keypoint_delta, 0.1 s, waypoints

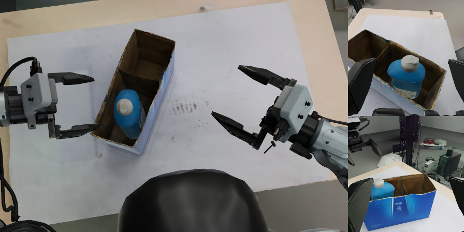R 91 473 146, -85 9 52, 52 1 85, 81. L -146 538 147, 90 40 19, 20 0 -98, 81. Camera 798, 0 97 22, 100 0 0

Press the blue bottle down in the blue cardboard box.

done
